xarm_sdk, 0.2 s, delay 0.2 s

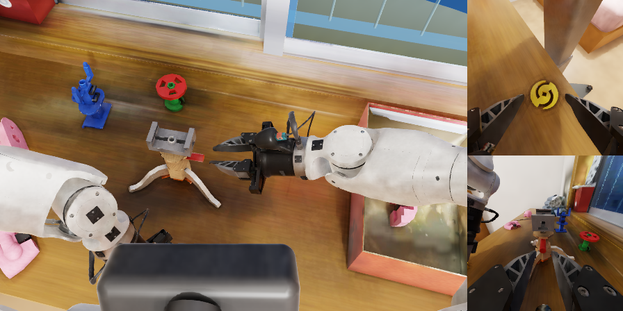R 409 14 112, 17 94 -31, 98 -18 1, 30. L 173 119 36, -35 -37 -86, -73 68 0, 78. Camera 0 -25 854, 49 2 -87, 2 -100 -1
right.set_servo_cartesian([408.9, 14.2, 111.8, 178.9, -72.0, 80.8])
right.set_gripper_position(312)
left.set_servo_cartesian([172.6, 118.8, 35.6, 179.7, -30.2, -132.6])
left.set_gripper_position(805)

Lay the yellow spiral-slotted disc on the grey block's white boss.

right.set_gripper_position(321)
left.set_servo_cartesian([168.1, 112.8, 20.4, 179.3, -29.9, -132.9])
left.set_gripper_position(807)
